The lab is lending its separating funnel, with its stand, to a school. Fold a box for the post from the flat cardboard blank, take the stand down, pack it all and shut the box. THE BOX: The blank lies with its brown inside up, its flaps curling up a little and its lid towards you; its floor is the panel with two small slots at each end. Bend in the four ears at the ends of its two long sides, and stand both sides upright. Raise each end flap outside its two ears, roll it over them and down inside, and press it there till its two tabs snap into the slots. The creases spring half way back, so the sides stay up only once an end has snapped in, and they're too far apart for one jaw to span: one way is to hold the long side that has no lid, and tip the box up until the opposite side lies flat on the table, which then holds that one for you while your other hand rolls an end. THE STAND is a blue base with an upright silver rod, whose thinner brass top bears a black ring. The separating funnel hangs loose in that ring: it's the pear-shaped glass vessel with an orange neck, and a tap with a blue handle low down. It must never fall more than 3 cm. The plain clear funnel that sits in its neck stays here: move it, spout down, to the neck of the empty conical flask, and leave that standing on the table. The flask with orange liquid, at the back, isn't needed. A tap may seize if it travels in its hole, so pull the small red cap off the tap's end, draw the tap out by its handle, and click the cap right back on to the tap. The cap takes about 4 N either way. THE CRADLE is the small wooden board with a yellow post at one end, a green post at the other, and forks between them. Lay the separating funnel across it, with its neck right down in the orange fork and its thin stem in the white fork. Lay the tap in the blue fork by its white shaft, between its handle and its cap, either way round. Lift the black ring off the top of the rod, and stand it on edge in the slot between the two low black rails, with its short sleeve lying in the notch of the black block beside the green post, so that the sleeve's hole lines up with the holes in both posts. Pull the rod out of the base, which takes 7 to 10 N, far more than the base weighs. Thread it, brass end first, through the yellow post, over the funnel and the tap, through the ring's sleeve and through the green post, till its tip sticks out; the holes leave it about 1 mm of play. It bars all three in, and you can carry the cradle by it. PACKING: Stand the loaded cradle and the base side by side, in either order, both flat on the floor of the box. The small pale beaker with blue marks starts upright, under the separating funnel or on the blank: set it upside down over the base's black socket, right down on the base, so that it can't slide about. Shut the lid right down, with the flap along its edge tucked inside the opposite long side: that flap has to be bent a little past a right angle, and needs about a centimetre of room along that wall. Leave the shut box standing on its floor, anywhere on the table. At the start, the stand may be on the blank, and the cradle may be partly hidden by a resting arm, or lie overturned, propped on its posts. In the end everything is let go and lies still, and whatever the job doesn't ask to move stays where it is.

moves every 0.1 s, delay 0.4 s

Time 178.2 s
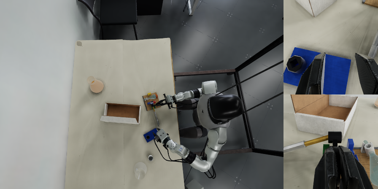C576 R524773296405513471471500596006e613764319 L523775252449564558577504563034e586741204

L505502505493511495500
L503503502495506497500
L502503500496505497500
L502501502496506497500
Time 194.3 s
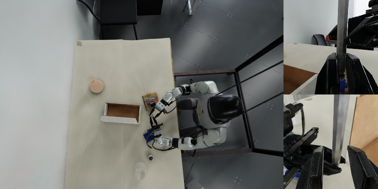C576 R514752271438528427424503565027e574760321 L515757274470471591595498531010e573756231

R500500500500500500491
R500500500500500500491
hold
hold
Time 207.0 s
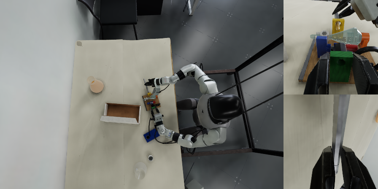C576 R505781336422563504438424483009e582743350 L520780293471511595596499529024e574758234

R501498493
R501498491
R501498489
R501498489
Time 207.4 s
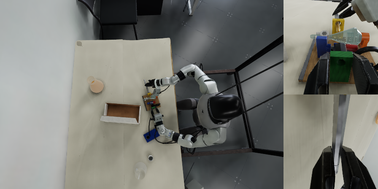C576 R505781334422563504438424483009e582743350 L520780293471511595596499529024e574758234

R501498487
R501498484
R501499481498497500491
R501499479498496500491
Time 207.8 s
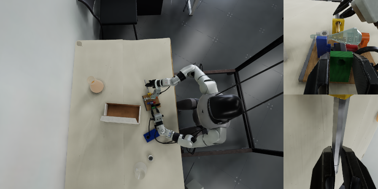C576 R506781334422563506437424483009e582744349 L520780293471511595596499529024e574758234

R500500500500500500491
R500500500500500500491 L499500502
L499500502
hold
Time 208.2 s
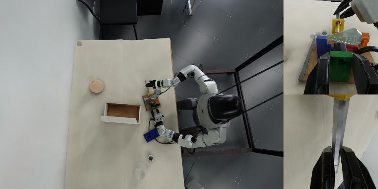C576 R506781334423562510437424485009e582744349 L520780293472511595596499529024e574757234

hold
R500501498
R498500501498498500491
R496499503498497500491
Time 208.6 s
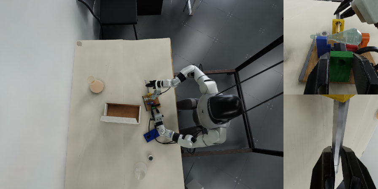C576 R506781334422562510437424484010e582745349 L520780293471511595596499529024e574757234

R495498505497496500491
R496497506498497500491
R498497505
R499498503
R499499503
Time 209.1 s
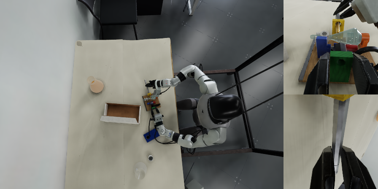C576 R506781334422563507437424483010e582744349 L520780293471511595596499529024e574758234

R499499503
R499498503
R500498502
R500499502
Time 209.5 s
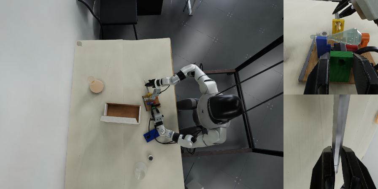C576 R505781334422563504437424483010e582743350 L520780293471511595596499529024e574758234

hold
hold
hold
R500500499
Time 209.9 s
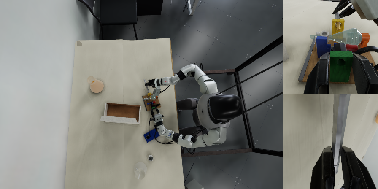C576 R505781335423563504437424483010e582743350 L520780293471511595596499529024e574758234

R501501497
R502501495
R503501492
R502501491
R502501489
R502501490
R502501489
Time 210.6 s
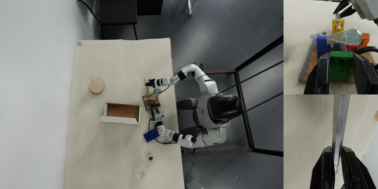C576 R506781335422563505437424484010e582743350 L520780293471511595596499529024e574758234

R503501487
R503501484500497500491
R502501484499496500491
R502501481499495500491
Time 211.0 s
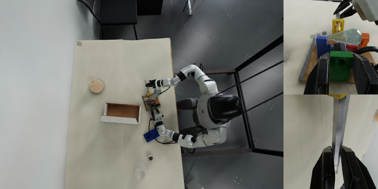C576 R506781334422563506437424485009e582744349 L520780293471511595596499529024e574758234

R500500500500500500491
hold
hold
L498500501
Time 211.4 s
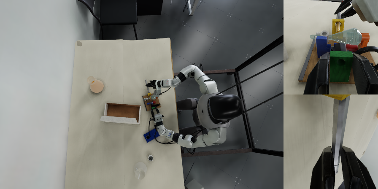C576 R507781334422562509437423486009e582745349 L520780293472511595596499529024e574758234

R500500498 L498500501
R500500497
R500501498
R500502498
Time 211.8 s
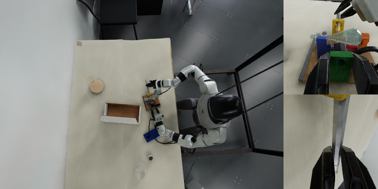C576 R507781334422562509437424486009e582745349 L520780293472511595596499529024e574757234

R500502498 L498500501
R500502499
R501502498 L498500501
R501501497
R501501496 L498500501
R502501495
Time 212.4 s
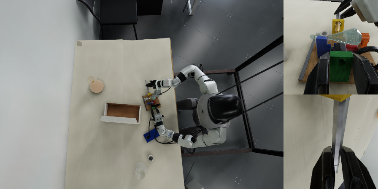C576 R507781334422562509437423486009e582745349 L520780293472511595596499529024e574757234

R502501495
R501501495
R500501496
hold
hold
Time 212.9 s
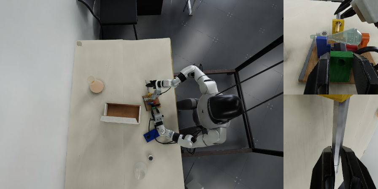C576 R507781334422562510437423486009e582745349 L520780293472511595596499529024e574758234

hold
hold
hold
R501500497500499500491
R501500494500498500491
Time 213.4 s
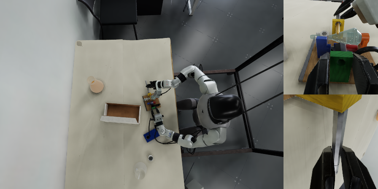C576 R507781332422562508437423486010e582745349 L520780293472511595596499529024e574758234

R501500494
R501500492499497500491
R501500491499497500491
R501500492499497500491
R501500492
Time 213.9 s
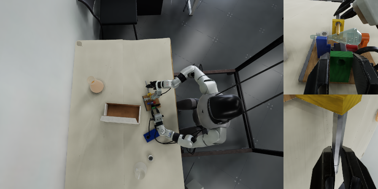C576 R507781332422562508438423485010e582745349 L520780293472511595596499529024e574758234

R502500491
R502500492499499499491
R502500490
R502500490
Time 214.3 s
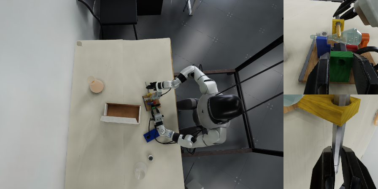C576 R507781330422562506438423483010e582746348 L520780293472511595596499529024e574758234

R502500492
R503500491
R503500490
R502500492
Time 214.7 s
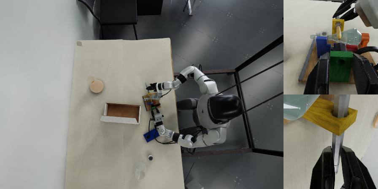C576 R508781328422563505438424483010e581746348 L520780293472511595596499529024e574758234

R501500495
R501500496
R501500496
R501500496
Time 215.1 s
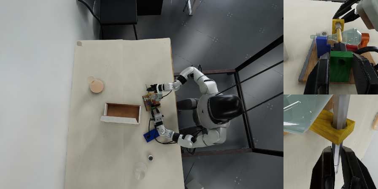C576 R508781325422563505438424483010e581747347 L520780293472511595596499529024e574758234

R501500498500499500514
R500500499500499500508
R500500500500499500505
hold
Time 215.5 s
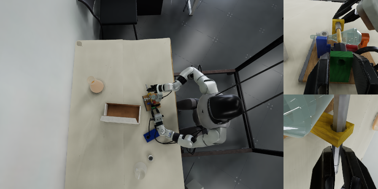C576 R509781325422563505438424483010e581747347 L520780293472511595596499529024e574758234

hold
R501501502
R501501502
R500501504499499500500
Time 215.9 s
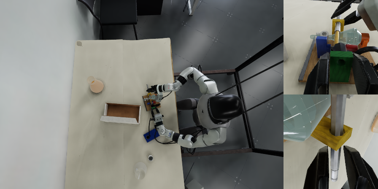C576 R509781324422562503438423482017e581747347 L520780293472511595596499529024e574758234

R499501506497498499500
R498501508497496499500
R497500507496496499500
R497500507496495499500
R498500504497497499500
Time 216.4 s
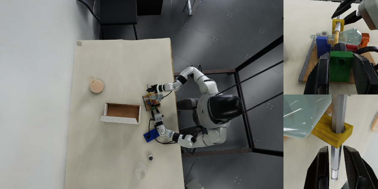C576 R509781324422562503438423482017e581747347 L520780293472511595596499529024e574758234

R498500505497497499500
R498501506497497499500
R498501508496496499500
R497501508496496499500
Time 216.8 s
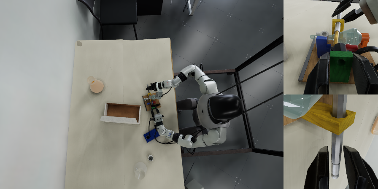C576 R508781327422563497438423482017e583744350 L520780293472511595596499529024e574758234

R497500508496496499500
R498500506497497499500
R499500506497497499500
R498501506496497499500
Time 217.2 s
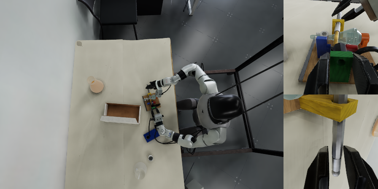C576 R507781329423564491438423482017e583742351 L520780293472511595596499529024e574758234

R498501509496497499500
R498500509496496499500
R497498509496496499500
R497498505497497499500
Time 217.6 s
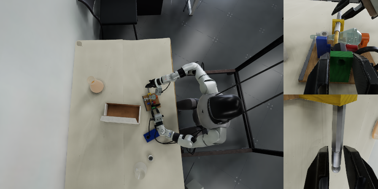C576 R506781331424564486438423482017e584741352 L520780293472511595596499529024e574758234

R498498502
R498498501
R498498501
R498498502
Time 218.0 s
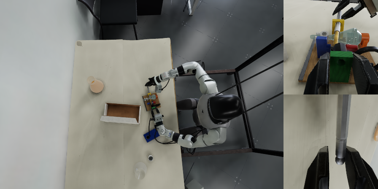C576 R506782334426565480438424482017e583739353 L520780293472511595596499529024e574758234

R499498501499501501490
R499498501499501501490
R499499501500501500495
hold
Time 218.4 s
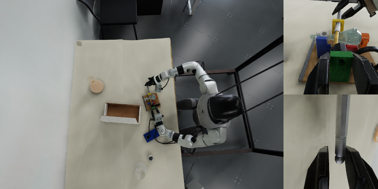C576 R506782334427565479438424482017e583739353 L520780293472511595596499529024e574758234

hold
hold
hold
hold
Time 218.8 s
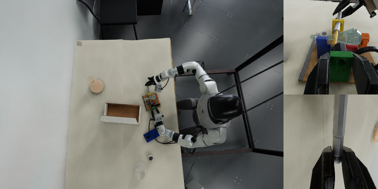C576 R506782334427564478438424483010e583739353 L520780293472511595596499529024e574758234

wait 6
R499501499498497500500
R498502499497496500500
R497503499496494499500
R497504499495494499500
R497504498495494498490
R498504498495495498490
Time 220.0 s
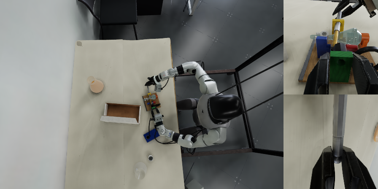C576 R505781334427564477438424482010e582739352 L520780293472511595596499529024e574758234

R499503499496497499491
R500502500
hold
hold
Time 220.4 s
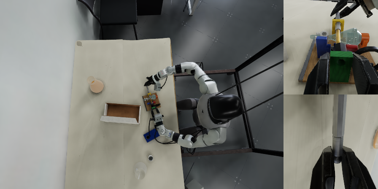C576 R504782334429564470438423481009e580739352 L520780293472511595596499529024e574758234

hold
hold
hold
hold
